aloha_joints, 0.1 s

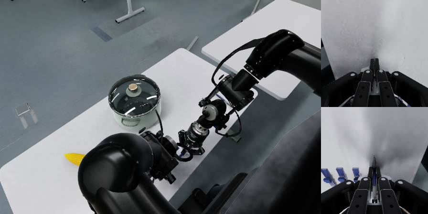R joints 83 -4 -37 82 83 -17 -7, 286 -18 18, 0 37 -93, -100 -2 0, 8. L joints -91 -2 43 -83 -88 31 7, 284 115 17, 0 1 -100, 100 2 0, 5. Camera 166 219 725, 43 -36 -83, -64 -77 0
[-1.582, -0.026, 0.757, -1.445, -1.533, 0.545, 0.130, 0.06, 1.452, -0.068, -0.651, 1.437, 1.442, -0.290, -0.129, 0.09]

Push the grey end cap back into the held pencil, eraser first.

[-1.581, -0.040, 0.748, -1.434, -1.540, 0.547, 0.130, 0.00, 1.452, -0.068, -0.651, 1.437, 1.442, -0.290, -0.129, 0.00]
